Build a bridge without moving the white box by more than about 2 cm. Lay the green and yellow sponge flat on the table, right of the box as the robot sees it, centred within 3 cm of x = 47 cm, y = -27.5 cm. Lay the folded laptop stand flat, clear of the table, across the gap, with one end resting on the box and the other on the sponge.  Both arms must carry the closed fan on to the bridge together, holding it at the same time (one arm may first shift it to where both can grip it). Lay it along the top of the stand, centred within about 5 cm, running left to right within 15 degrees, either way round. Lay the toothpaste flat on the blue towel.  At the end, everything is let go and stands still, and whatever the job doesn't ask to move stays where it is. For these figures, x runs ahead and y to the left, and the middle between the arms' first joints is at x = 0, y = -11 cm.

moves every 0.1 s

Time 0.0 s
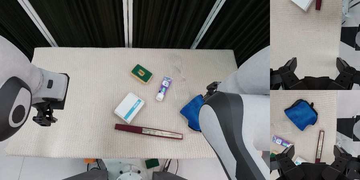C569 R566640282500600499496499400085e561556165 L439640287499600499496499400085e436556169

R495509509500496500500
R490519518500491500500
R482536532500480500500
R475552543499471500500
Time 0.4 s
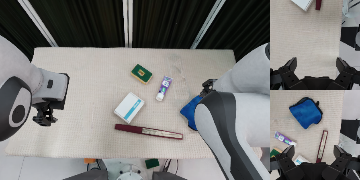C569 R563643288500600502506502400085e562554170 L439640287499600499496499400085e436556169

R471564550497462500500
R470570554496456499500
R471569555496453499500
R473565558496452499500
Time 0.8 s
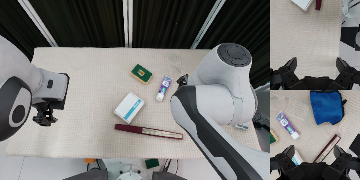C569 R554661301500600502548502413085e563549191 L439640287499600499496499400085e436556169

R475563559497453499500
R475562560498455499500
R477558555498462499500
R478554550498468499500
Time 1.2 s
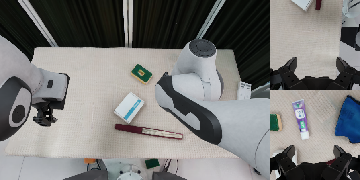C569 R546677316500600501581501442085e560550217 L439640287499600499496499400085e436556169

R482544541498477500500
R485535534498484500500
R489522522499491501500
R492513514499495501500
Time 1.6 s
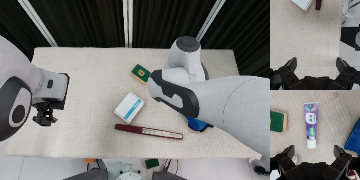C569 R543686325501600500589499455085e557554231 L439640287499600499496499400085e436556169

R494507507500497501500
R495504504
R495504502
R496505502
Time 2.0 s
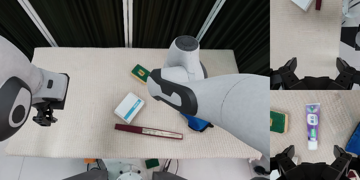C569 R543686326501600500590499457085e557554232 L439640287499600499496499400085e436556169

R496505502
R497505502
R498504502
R499503502
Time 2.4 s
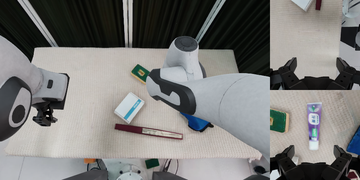C569 R542687326500600500590500457085e557555233 L439640287499600499496499400085e436556169

hold
hold
hold
hold
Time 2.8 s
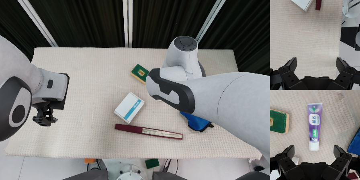C569 R542688327500600500590500457085e556555233 L439640287499600499496499400085e436556169

hold
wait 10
R502504503500500500483
R504509507500501500483
R506518512500501500484
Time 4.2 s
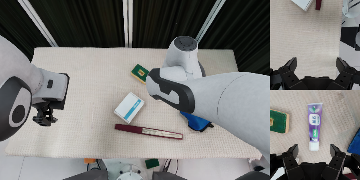C569 R542688327500600500590500457068e556555234 L439640287499600499496499400085e436556169

R508527517500502500500
R508536516
R507543514
R505543511
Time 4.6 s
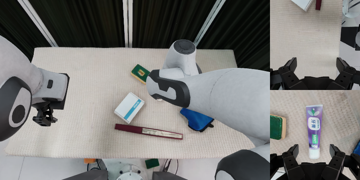C569 R543696329500600500590500456068e556558240 L439640287499600499496499400085e436556169

R504541508
R502534507
R502528507
R502521507
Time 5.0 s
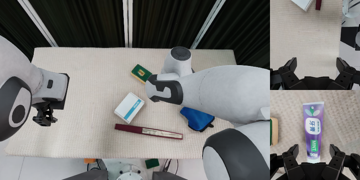C569 R544706330500600500590500456068e554563247 L439640287499600499496499400085e436556169

R501516507
R501511506
R501507506
R501504505
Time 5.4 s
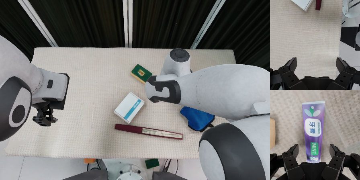C569 R544709330500600500590500456068e554564249 L439640287499600499496499400085e436556169

R501503505
R501503505
R501504504
R501504504500501500460
R501504503500501500460
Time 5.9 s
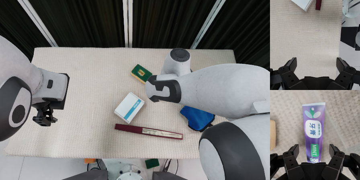C569 R544709331500600500590500456066e554565249 L439640287499600499496499400085e436556169

R500503502500501500460
R500501501500500500460
R499500500500500500464
R500500499500500500471
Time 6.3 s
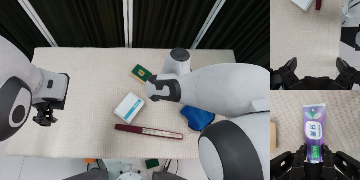C569 R544710332500600500589500455029e554565250 L439640287499600499496499400085e436556169

R500500498500500500471
R500500498500500500471
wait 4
R500497498
R500494498
R500486498
R500479498
R500468498
R500458498
R501453497
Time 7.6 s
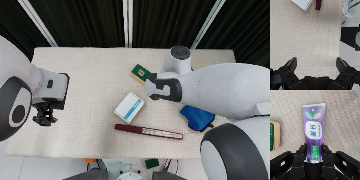C569 R543705332500600501590501455029e555563248 L439640287499600499496499400085e436556169

R502451496
R502462495
R503473494
R504484493
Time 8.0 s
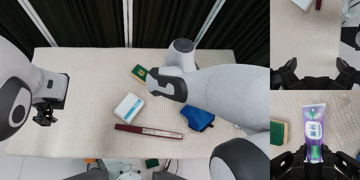C569 R543697333499600501590501455029e555560243 L439640287499600499496499400085e436556169

R504489492
R504491492
R503490493
R503491495
